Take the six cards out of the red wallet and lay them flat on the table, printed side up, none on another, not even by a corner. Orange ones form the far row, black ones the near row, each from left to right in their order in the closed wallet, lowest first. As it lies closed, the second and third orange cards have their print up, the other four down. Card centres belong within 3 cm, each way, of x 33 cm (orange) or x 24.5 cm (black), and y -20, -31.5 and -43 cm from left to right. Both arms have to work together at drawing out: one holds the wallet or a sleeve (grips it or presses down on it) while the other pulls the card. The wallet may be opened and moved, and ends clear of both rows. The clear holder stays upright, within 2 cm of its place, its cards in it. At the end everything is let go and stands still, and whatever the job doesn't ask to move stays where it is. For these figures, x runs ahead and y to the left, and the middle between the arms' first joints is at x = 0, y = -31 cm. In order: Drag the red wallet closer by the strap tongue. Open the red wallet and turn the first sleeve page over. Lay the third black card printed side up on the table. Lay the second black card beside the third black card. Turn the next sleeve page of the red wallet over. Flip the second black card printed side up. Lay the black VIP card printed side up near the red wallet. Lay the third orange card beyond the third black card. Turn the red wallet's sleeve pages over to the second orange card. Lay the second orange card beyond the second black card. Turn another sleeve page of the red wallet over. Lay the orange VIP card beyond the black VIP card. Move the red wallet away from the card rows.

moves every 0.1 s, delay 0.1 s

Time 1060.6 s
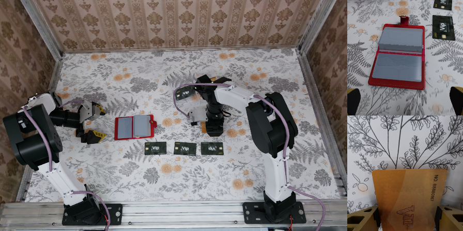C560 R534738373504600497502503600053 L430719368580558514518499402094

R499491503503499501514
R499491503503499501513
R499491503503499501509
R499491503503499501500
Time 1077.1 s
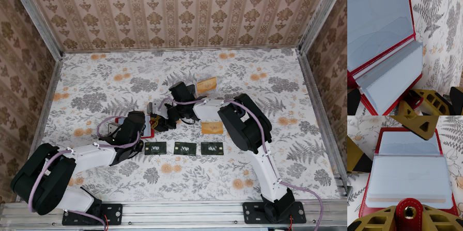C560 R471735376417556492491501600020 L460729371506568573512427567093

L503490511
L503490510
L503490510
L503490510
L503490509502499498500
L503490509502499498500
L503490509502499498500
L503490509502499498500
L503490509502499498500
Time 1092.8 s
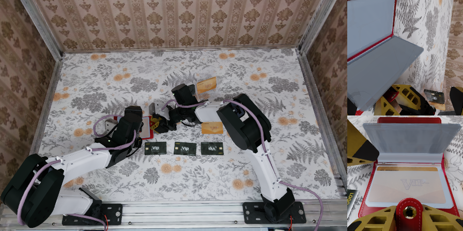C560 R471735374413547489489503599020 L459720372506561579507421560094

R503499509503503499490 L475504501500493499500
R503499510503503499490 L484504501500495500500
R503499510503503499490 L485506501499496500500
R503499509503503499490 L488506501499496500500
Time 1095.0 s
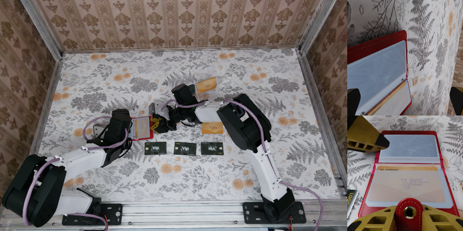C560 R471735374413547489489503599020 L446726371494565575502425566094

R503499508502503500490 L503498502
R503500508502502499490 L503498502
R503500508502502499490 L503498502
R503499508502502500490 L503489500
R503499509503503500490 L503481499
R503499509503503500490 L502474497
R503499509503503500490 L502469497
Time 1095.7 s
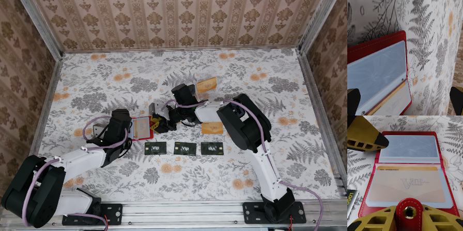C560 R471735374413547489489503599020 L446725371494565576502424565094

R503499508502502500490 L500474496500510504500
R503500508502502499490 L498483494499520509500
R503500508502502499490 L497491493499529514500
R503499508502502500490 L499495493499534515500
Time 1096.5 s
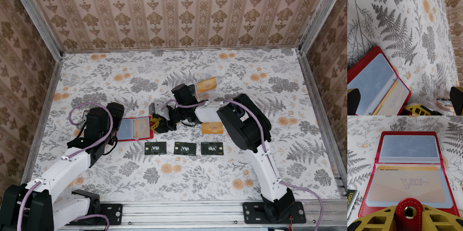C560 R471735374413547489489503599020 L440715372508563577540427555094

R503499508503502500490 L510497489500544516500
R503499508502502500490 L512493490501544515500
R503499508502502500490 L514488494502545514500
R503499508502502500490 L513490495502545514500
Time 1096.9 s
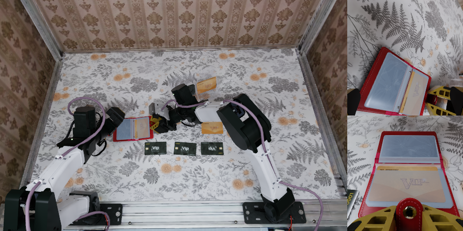C560 R471735374413547489489503599020 L438717370523568570569438538094

R503499508502502500490 L513494494503544512500
R503499508502502500490 L513496491504544511500
R503499508502502500490 L514495492508543508500
R502499507502502500490 L515493493512543506500
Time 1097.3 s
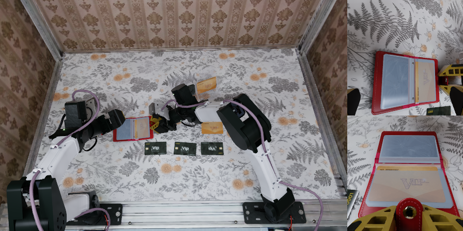C560 R471735374413547489489503599020 L437716370535571561586450508094

R501499506 L516492495515543503500
R501500505 L517491496517543502500
R501500505 L517490498518543501500
R501500505 L518489498518542500500
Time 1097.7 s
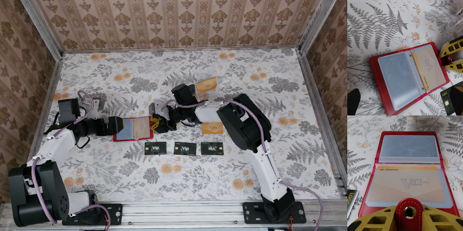C560 R471735374413547489489503599020 L437718370550569553587459472094

R501500505 L518489497518542500500
R501500505 L517489495517542499500
R501500505 L517490494517541499500
R501500505 L516490492516541498500
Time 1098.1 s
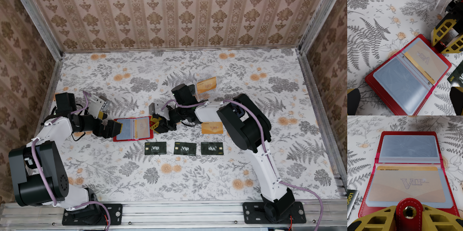C560 R471735374413547489489503599020 L439718372563566542572473436094

R501500505 L516491490516540498500
R501500505 L516491489515540497500
R501500504 L516492488514539497500
R501500504 L516493488512538496500
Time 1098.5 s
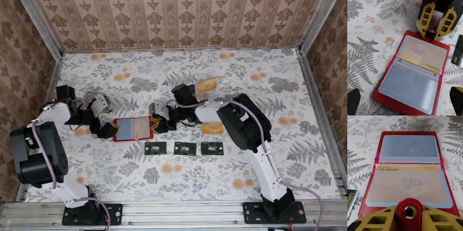C560 R471735374413547489489503599020 L439719374571565528543491410094

R501500504 L519499488508530494500
R501500504 L522505487504521492500
R501500504 L526511487500513490500
R501500504 L528515491497508490500
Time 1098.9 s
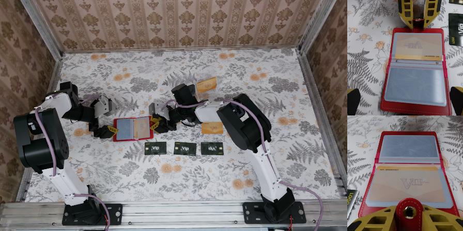C560 R471735374413547489489503599020 L440722375574566516517504402094

R501500504 L527518493496505489500
R501500504 L526519495496503489500
R501500504 L523513496497502490500
R501500503 L522508496497500490500
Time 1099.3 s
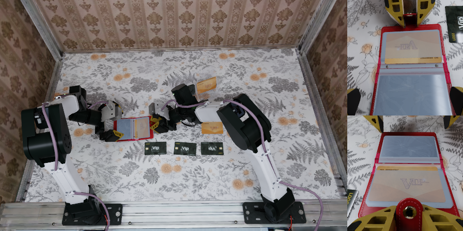C560 R471735374413548489489503599020 L445730374575565511511505401094

R501500503 L520504496496499490500
R500500503 L519503495494499490500
R501500502 L518501494493499490500
R500500502 L517500492493499490500
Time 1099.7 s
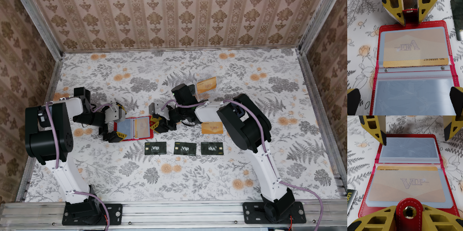C560 R471735375413548490490503599020 L447733375575565513509508401094

R500500502 L516498491492499490500
R500500502 L515497490492499490500
R501500502 L515496490492499490500
R500500502 L515496490492499490500
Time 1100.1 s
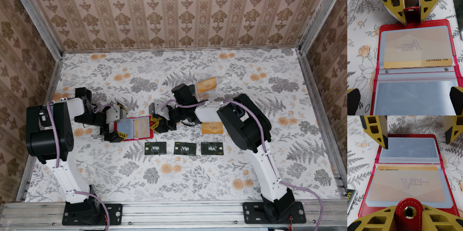C560 R471735375413548490490503599020 L447734376575565513510509401094

R501500502 L515496489491499490500
R500500502 L515496488491499490500
R501500502 L514496488491499490500
R500499502 L514496488491499490500
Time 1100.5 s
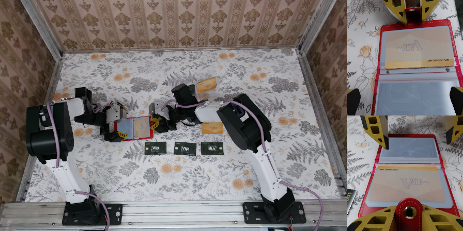C560 R471735375413548490490503599020 L447734376575565514510509401094

R500499502 L514495489491499490500
R501500502 L514495488491499490500
R500500502 L514495489491499490500
R500499502 L514495489491499490500
R501499502 L514495489491499490500
R501500502 L514495489491499490500
R501499502 L514495489491499490500
R500500502 L513496489492500491500
R500499502 L510496490493500492500
R501500502 L507497491495500494500
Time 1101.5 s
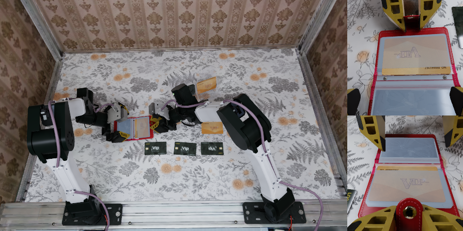C560 R471735375413548490490502599020 L450733375578562512511506401094

R500500502 L504497492496500496500
L504498493496500497500
L503497494496500497500
L503497494497500497500
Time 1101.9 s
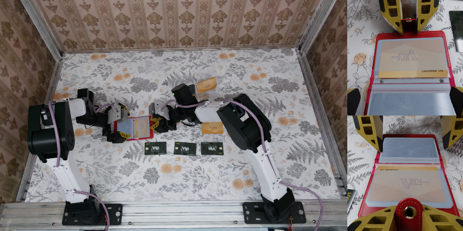C560 R471735375413548490490502599020 L450733375579561511511504401094

L503497494497500497500
R500500502 L503498494497500497500
L503498495497500497500
L503497495497500497500
L503497495497500498500
L503498495497500498500
L503498495497500498500
L502498495497500498500
L502498495497500498500
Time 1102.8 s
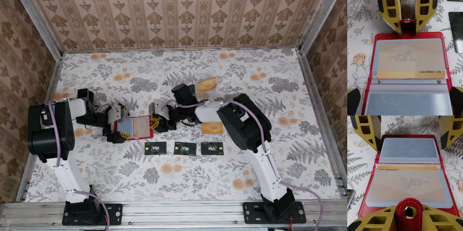C560 R471735375413548491490502600020 L450733375579560511511503401094

L502498495497500498500
L502497495497500498500
L502498495497500498500
L502498496498500498500
L502498496
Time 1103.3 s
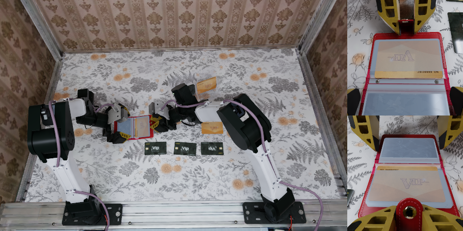C560 R471735375413548491491502600020 L450733374579560511511503401094

L502497496
L502498496
R500499498 L502497496
R500499498 L502497497
R500499497 L502497497
R500499497 L504499498
R499499496 L506500499498501498500
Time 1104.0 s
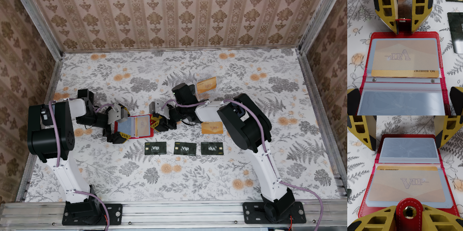C560 R471735376413548492492501600020 L450733374579560510511502401094

R499499495 L508501500498502498500
R499499495 L508502502499502498500
R499499495 L507501504
R499499495 L505498506
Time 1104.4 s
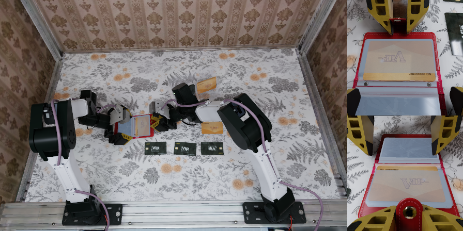C560 R471735376413548492492501600020 L452735373579560507510499400094

R499499495 L504496507
R499499495 L503496508503501499500
R499500496 L502496508503501499500
R499500496 L501496508503500499500
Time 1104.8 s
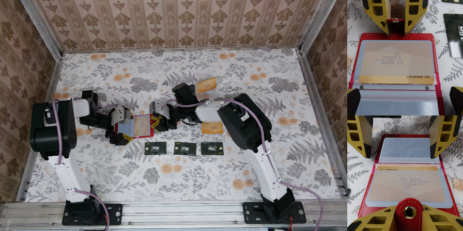C560 R471735376413548492492501600020 L453735372580560506509498400094

R499500496 L501495509504500499500
R499500496 L501494509504500499500
R499500496 L501494509504500499500
R499500496 L501494509504500499500
R499500497 L501494509504501499500
R499500497 L501494509504501499500
R499500497 L501495508504501499500
R499500497 L501496507504501499500
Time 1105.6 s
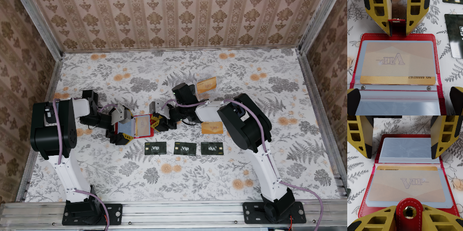C560 R471735376413548492492501600020 L453735373580560506509498400094

R499500496 L501496506503501499500
R499500497 L501496506503501499500
R499500497 L501496506503501499500
R499500497 L501496506503501499500
R499500497 L501496506503501499500
R499500497 L501497505503500499500
R499500497 L501498502
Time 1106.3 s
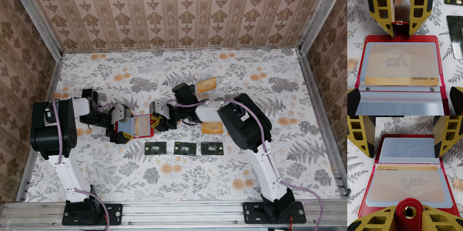C560 R471735376413548492492501600020 L453734374580560507509499400094

R499500497
R499500497
R499500497
R499500497
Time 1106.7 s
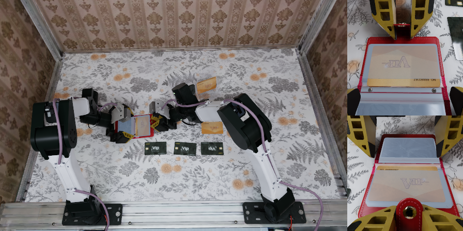C560 R471735376413548492492501600020 L454734375580559507509500400094

R499500497
R499500497
R499500497
R499500497 L500501498
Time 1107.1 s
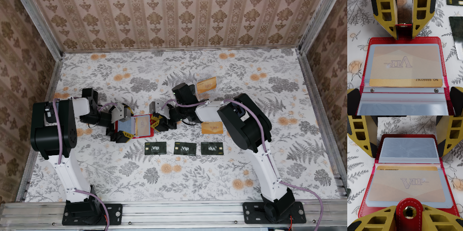C560 R471735376413548492492501600020 L454734375580559508509501400094

R499500497 L500500498
R499500497
R499500497
R499500498
R500500498 L502502499499502500500
R499500498 L504504499497503500500
R499500497 L506504499497503500500
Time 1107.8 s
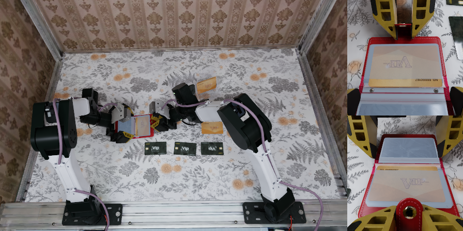C560 R471735376413548492492501600020 L454734375580559508509501400094

R499500497 L507505500497502500500
R499500497 L507503500
R500500498 L506503501
R500500498 L504503502
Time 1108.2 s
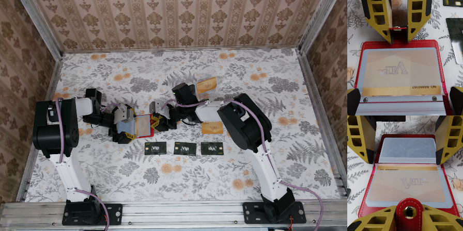C560 R471735376413548492492501600020 L456735374581559505506500400094

R500500498 L502503503
R499500498 L500503503
R500500498 L500503503
R499500498 L499503502
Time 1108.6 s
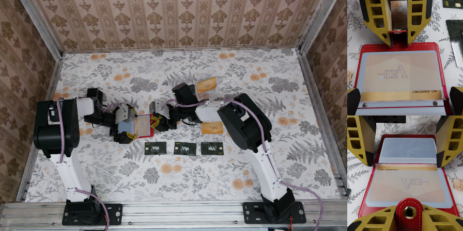C560 R471735376413548492492501600020 L457735374581559505506500400094

R499500498 L499503502
R499500498 L499503502
R500500498 L499503502
L499503502
L499502502
L499501503
R500500498 L499500503
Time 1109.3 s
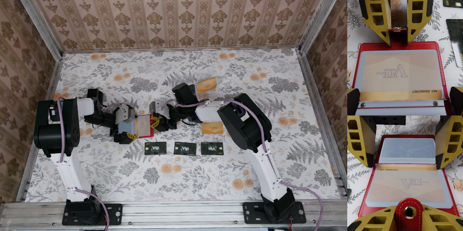C560 R471735376413548492492501600020 L457736374581559504506498400094

L499499503
L499500503
L499499503
L499499503
L499500503
L499500503
L499500503
L499500503
L499500503
L499500503
L499500503
L499500502
hold
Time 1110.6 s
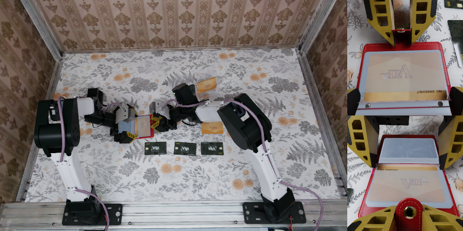C560 R471735376413548491491502600020 L457736375581559504507498400094

hold
hold
hold
hold
L499501499
L499501499
L499501499
L499501499
L499501499
L499501499
L499501499
L499501499
L499501499
L499501499
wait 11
L500500498501500500494
L500500498500500500494
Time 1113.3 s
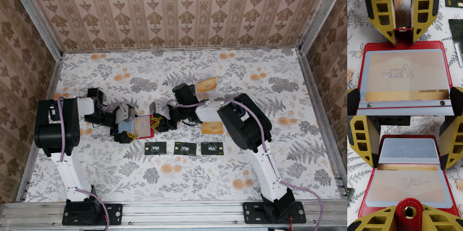C560 R471735376413548491490502600020 L457736375581559505507498400093

L500500497500500500489
L500500496500500500489
L500500495499500500490
L500500497499500501493
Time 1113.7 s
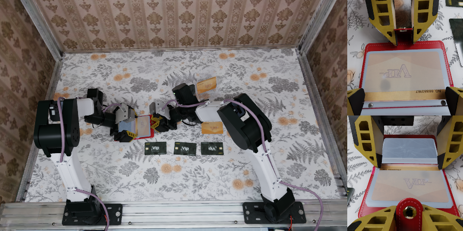C560 R471735376413548491490501600020 L457736375581558506507500400082

hold
hold
hold
hold
L499500500499500501516
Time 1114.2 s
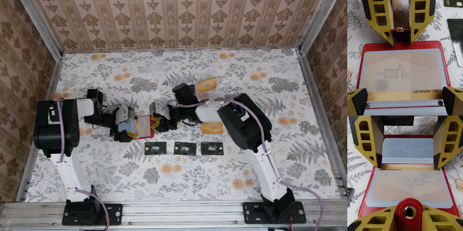C560 R471735376413548491490502600020 L457736374581558505506500400078

L499500500499500501516
L497500499498500501510
L496500498
L495500498
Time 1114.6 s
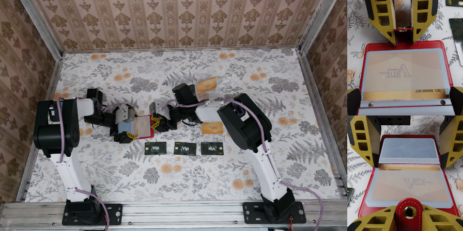C560 R471735376413548491490501600020 L457736375581559506507501400093

L494499498
L495499499
L495498500
L497498500
